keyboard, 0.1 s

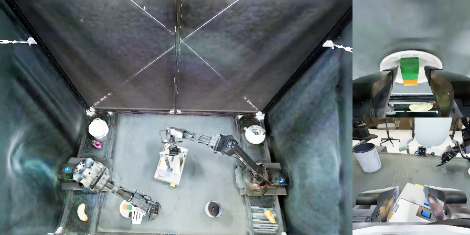R 17 1132 246, 13 43 -90, -99 1 -13, 44. L -225 1230 54, -45 89 1, -5 -1 -100, 37. Camera 1251, 2 89 45, 100 -2 0

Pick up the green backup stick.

L> x2
